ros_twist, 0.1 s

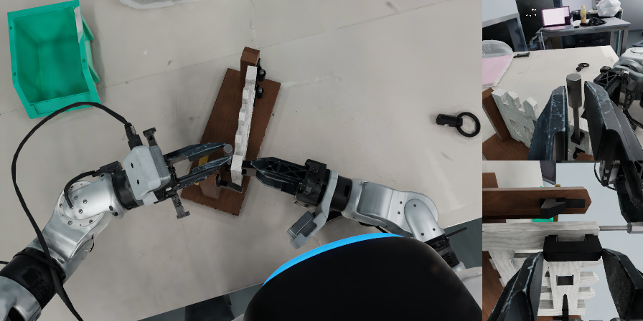R 231 -21 105, 57 82 0, 0 0 100, 45. L 245 27 180, 8 -100 1, -99 -8 -11, 11. Camera 91 48 675, 27 -8 -96, -30 -95 0

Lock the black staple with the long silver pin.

right_twist: {linear: {x: 0.000, y: 0.000, z: 0.000}, angular: {x: 0.00, y: 0.00, z: 0.00}}
right_gripper: {position: 0.000}
left_twist: {linear: {x: -0.001, y: -0.001, z: -0.011}, angular: {x: 0.00, y: 0.00, z: 0.00}}
left_gripper: {position: 0.000}
